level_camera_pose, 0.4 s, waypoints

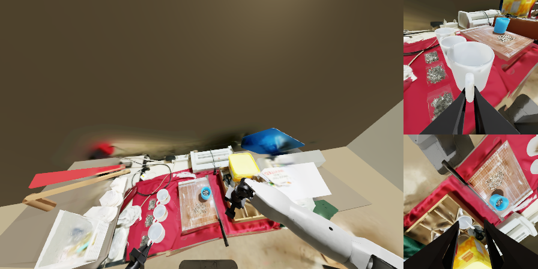R 166 749 244, -18 98 1, -84 -16 52, 44. L -306 956 83, 40 38 83, 90 -1 -43, 13. Base. Camera 1031, 0 67 74, 100 0 0
R542687311482598501416484552044 L424739271540538583590499457013 B500500500

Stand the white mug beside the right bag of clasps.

R543687310483598501417485554045 L424743271540538583590498457000
